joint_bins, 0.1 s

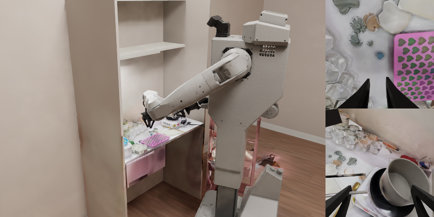R joints 32 -15 1 125 5 -28 -1, 439 -256 137, 91 0 -41, 13 -95 29, 89. L joints 56 19 -80 -77 -26 34 79, 571 -55 72, 0 0 -100, -91 41 0, 24. Camera -230 1677 897, 35 -87 -34, -93 -38 0

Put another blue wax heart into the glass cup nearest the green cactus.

128 128 128 128 128 128 128 252 127 127 128 129 128 127 127 72
